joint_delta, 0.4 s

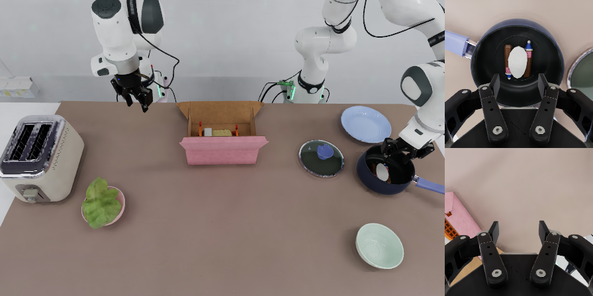R joints -1 -29 12 -139 5 111 35, 385 -310 204, 0 -1 -100, -44 -90 1, 60. L joints -1 4 12 -118 1 121 23, 535 558 121, -3 3 -100, -15 -99 -3, 60. Camera 1052 -32 900, -58 1 -81, 0 100 2

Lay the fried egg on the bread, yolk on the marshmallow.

R500500500500500500500501 L504518500518494499515500
